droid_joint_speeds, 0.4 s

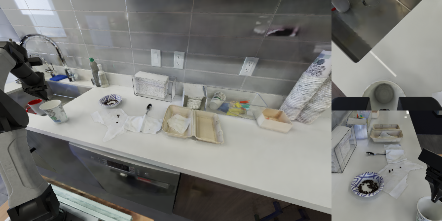R joints 46 124 140 -74 0 0, 330 345 155, 37 38 -85, 72 -70 0, 6. Camera 22 -369 482, 76 22 -61, 30 -95 3

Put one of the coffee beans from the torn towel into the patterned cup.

[0.00, 0.29, 0.10, -0.11, 0.00, 0.00, 0.99]
